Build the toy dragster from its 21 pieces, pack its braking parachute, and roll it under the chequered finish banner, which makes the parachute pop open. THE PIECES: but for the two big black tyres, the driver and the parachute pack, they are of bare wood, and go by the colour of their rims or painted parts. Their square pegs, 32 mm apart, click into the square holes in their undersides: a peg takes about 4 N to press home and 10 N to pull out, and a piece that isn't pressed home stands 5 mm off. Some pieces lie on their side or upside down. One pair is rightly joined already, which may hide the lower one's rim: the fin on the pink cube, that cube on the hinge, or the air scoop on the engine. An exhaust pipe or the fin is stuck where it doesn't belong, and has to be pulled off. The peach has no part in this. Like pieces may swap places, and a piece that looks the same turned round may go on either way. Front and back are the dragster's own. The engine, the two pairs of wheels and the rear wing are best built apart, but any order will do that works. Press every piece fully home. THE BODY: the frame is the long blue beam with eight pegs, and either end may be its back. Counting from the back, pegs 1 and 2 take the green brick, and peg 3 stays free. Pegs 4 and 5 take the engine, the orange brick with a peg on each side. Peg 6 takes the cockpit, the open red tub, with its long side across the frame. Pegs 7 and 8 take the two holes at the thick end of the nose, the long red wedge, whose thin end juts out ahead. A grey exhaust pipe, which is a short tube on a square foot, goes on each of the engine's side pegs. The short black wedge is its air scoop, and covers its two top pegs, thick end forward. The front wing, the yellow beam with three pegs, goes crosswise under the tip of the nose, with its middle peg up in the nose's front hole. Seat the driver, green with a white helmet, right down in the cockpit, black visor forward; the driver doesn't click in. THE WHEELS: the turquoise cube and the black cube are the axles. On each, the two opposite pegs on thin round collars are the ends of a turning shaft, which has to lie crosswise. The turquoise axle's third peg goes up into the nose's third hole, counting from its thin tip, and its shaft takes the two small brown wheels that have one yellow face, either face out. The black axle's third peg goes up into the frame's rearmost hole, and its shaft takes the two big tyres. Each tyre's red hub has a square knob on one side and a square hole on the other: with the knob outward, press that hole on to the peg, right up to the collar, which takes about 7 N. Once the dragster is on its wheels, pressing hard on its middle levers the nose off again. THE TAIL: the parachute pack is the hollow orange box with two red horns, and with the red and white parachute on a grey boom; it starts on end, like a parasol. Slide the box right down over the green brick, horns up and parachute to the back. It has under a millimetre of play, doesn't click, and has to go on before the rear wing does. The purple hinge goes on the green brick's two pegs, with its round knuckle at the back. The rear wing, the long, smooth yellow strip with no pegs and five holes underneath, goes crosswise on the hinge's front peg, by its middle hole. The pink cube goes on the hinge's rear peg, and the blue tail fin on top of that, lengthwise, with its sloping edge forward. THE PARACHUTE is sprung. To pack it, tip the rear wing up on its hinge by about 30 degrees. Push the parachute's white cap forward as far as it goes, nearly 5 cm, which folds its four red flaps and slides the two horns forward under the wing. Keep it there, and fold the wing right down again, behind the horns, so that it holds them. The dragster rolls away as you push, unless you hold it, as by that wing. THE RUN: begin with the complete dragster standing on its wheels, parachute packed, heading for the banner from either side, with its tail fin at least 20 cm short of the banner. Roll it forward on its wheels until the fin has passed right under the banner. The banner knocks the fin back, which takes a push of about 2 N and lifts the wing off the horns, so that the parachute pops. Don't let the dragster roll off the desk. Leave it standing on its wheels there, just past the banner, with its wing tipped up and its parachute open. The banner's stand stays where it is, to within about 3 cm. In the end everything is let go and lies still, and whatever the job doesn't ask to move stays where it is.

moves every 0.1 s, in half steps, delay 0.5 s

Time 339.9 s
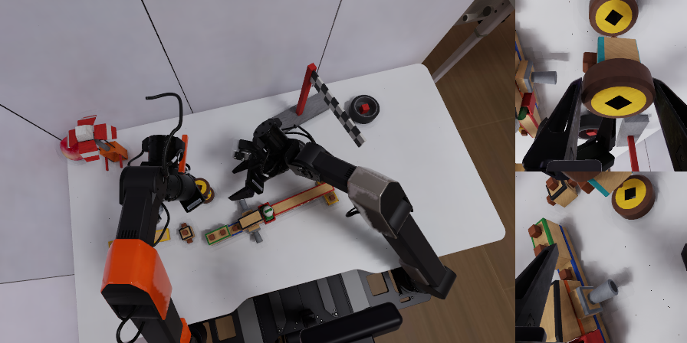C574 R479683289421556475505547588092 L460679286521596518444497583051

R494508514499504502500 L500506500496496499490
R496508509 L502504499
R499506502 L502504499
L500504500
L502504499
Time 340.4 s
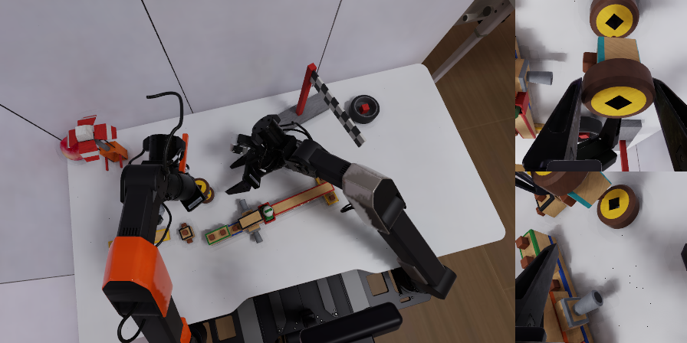C574 R477685293419554476507549587092 L460680286520597517439499580051

L502504499
hold
R496504509498502501500 L500504500498492499490
R497506518496502501500 L498508501496488499490
R496512522496502501500 L498508501494488500490
R499514519496504499500 L498506501496490501490
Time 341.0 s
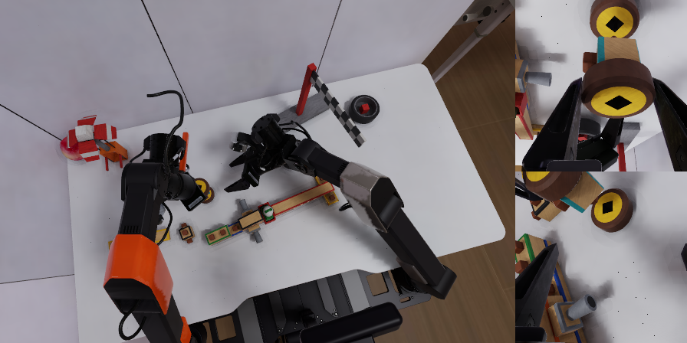C574 R476686295418553477508550586092 L460681286520597516438500579051

R499512511 L498510501
R501506504 L500514500
L500516500
L500514500
L500508500
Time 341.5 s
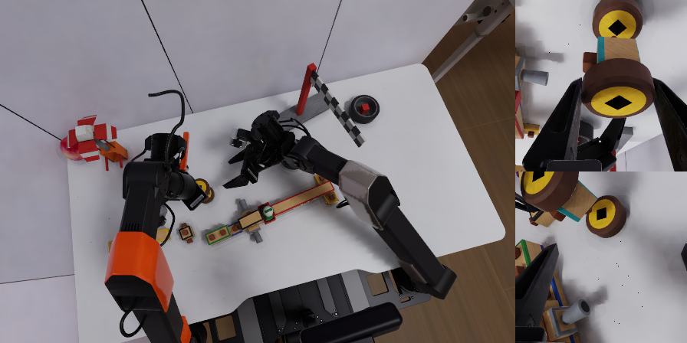C574 R475686298417552477508551586092 L459682286519597514433503574051

hold
hold
hold
hold
L499500502504500501490
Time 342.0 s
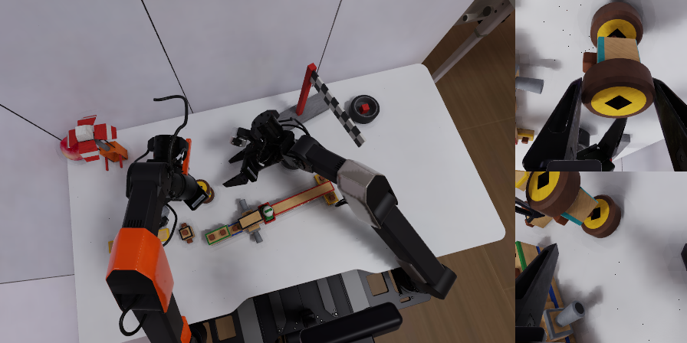C574 R475687298418552477509552585092 L459686286519597513431503573051

L499502502508502500490
L498504499506502500490
L498506499
L498508501
L498508501
L498508501
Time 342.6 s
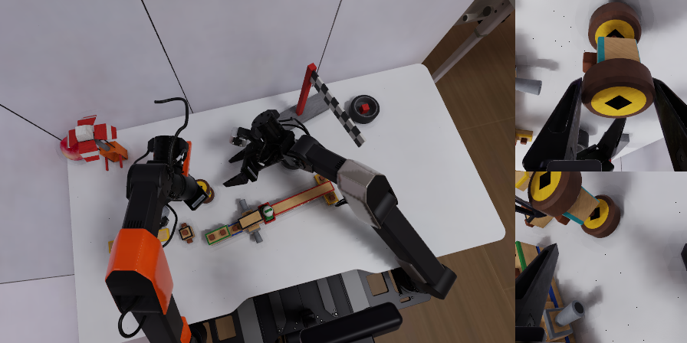C574 R475687298418552477509552585092 L459686287519597516431501573051

L498508501
L498508501
L498508501
L498504501
hold
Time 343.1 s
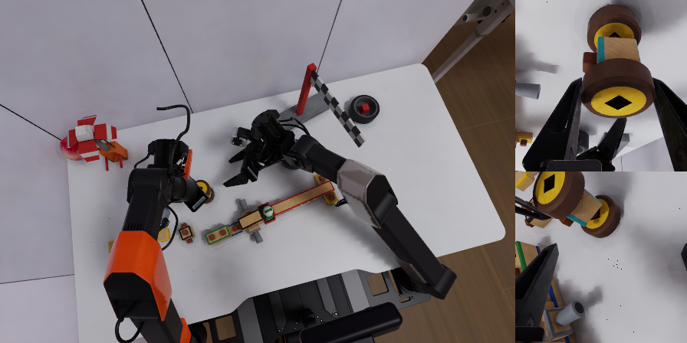C574 R475687298418552477509552585092 L459687286519597517432500573051

hold
hold
L498506501
L498512499498500501490
L499514496
